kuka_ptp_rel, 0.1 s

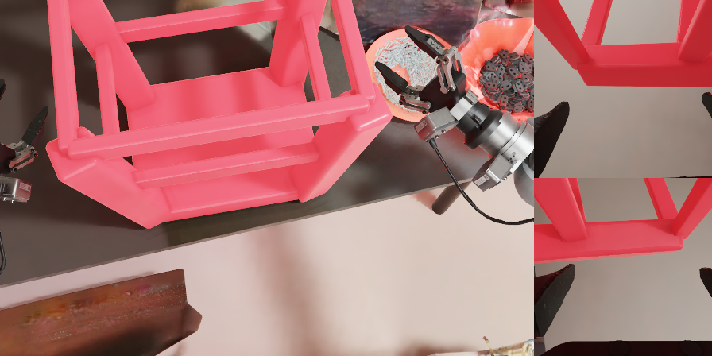R joints -19 34 -33 80 -23 31 26, 640 -149 907, 66 72 19, 0 -26 97, 99. L joints 53 -17 5 -85 21 -30 -37, 575 371 911, 85 -49 19, 8 -24 -97, 100. Camera 144 44 1755, 33 -1 -94, -3 -100 0

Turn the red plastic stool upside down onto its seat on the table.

R: PTP_REL {A1 -0.01, A2 -0.05, A3 0.02, A4 -0.01, A5 0.01, A6 0.06, A7 0.02}
R: GRIP(100.0)
L: PTP_REL {A1 -0.02, A2 0.01, A3 -0.02, A4 0.09, A5 -0.02, A6 -0.08, A7 0.00}
L: GRIP(100.2)
